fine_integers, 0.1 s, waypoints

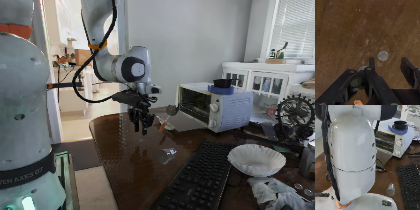R 366 181 48, -1 0 -100, -34 94 0, 45. Camera 90 -432 354, 49 83 -27, 86 -50 1
36648,18088,4819,5481,-30864,28,4456

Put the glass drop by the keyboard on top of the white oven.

36642,18041,4705,5455,-30997,-57,4354
